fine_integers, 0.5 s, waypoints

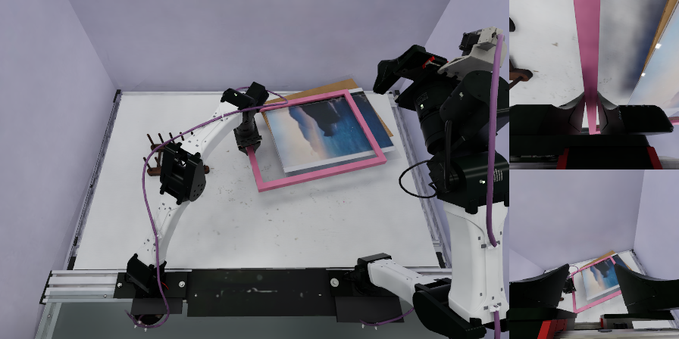R 291 -278 541, 100 -5 2, -4 -95 -30, 93. L 420 24 88, 23 -4 -97, 22 -97 10, 21. Camera -161 11 946, 51 0 -86, -1 -100 0
29124,-27766,54145,-20450,3741,-21040,9280,41998,2419,8822,30298,3620,3473,2131

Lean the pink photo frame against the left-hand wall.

29125,-27766,54155,-20445,3742,-21044,9280,37715,11637,19004,31853,4622,6232,0
